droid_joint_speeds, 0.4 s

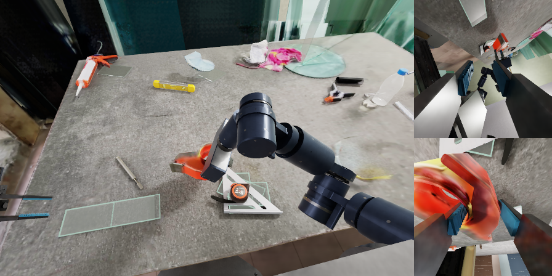R joints 145 -101 36 89 40 -105 11, 469 -79 131, 17 30 -94, -88 48 -1, 44. L joints -106 -73 72 -127 -96 116 -112, 374 303 252, 1 -88 -47, 87 -23 43, 30. Torso joints 553. Base. Head -12 52. Camera 152 -17 681, 61 -12 -78, -20 -98 0

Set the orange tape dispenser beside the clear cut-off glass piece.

[0.30, -0.66, -0.16, -1.18, -0.16, 0.54, 0.11, 1.00, 0.00, 0.00, 0.00, 0.00, 0.00, 0.00, 0.00, 0.67, 0.000, 0.000, 0.000, 0.000, 0.00, 0.00]
